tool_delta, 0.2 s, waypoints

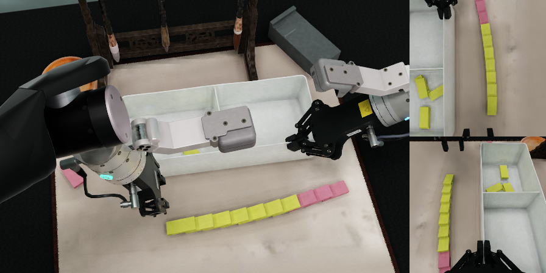R 132 735 349, -76 64 -10, -13 0 99, 2. L -62 707 260, 23 97 8, 18 4 -98, 28. Camera 804, 0 90 44, 100 0 0

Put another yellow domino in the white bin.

R500500500500500500498 L493511510498501502499
